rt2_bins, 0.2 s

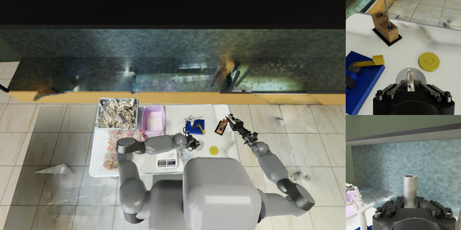R 561 -320 286, 81 57 -13, 57 -82 0, 25. L 406 -130 108, 19 -59 -79, -95 -32 1, 14. Camera 30 57 1448, 42 2 -91, 1 -100 -1

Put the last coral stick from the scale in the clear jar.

0 128 128 127 128 128 128 255 128 128 128 128 128 128 255
